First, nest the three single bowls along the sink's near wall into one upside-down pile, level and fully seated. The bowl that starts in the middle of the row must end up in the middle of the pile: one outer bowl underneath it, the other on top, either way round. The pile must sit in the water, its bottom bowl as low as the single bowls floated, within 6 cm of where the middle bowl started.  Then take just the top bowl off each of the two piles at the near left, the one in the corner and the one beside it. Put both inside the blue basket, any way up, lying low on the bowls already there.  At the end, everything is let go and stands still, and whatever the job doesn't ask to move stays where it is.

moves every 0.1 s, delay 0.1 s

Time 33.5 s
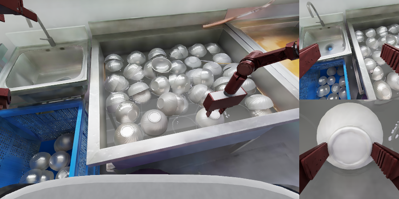C553 R583659347500600499597500524065e634516311 L399550366500568574600499501093e360580312 E500552

R500502500
R500502500
R500502500
R500502500
R500502500
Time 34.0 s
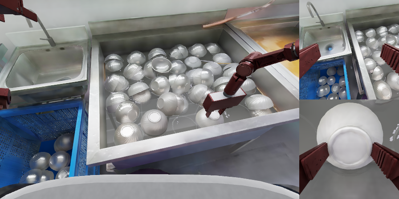C553 R583660347500600500597500524065e634517311 L399550366500568574600499501093e360580312 E500552

R500503500
R500503500
R500500500
hold
hold
R500499500
R500498499
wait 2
R500500500500500500514
R500500500500500500512
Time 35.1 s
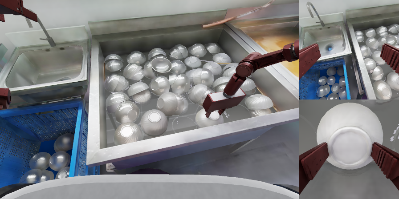C553 R583661347500600500597500524067e633517312 L399550366500568574600499501093e360580312 E500552

R500500500500500500505
hold
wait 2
R501487501
R502475501
R505464502
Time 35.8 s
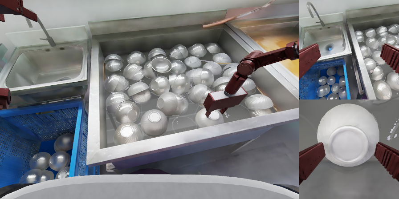C553 R584657347501600500597499524076e635515310 L399550366500568574600499501093e360580312 E500552

R509456503
R515454505
R519455506
R521456507
R522456507
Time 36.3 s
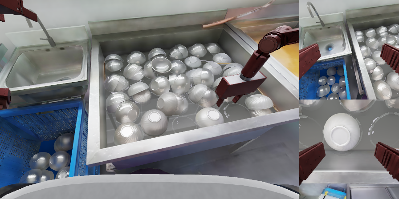C553 R591634348501600499597499525076e644506298 L399550366500568574600499501093e360580312 E500552

R512475504
R502494502e506503497
Re503504501
hold
hold
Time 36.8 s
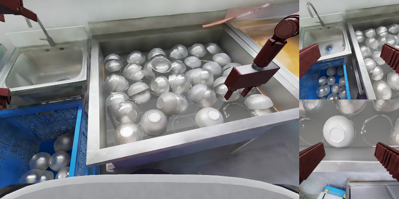C553 R595626350500600500597500524076e648505293 L399550366500568574600499501093e360580312 E500552

hold
R494520501e492505512
R479564500500501499500e473519538
R465595491e458534555
R468579484499498500500e464533544
R485537488498497500500e483517520
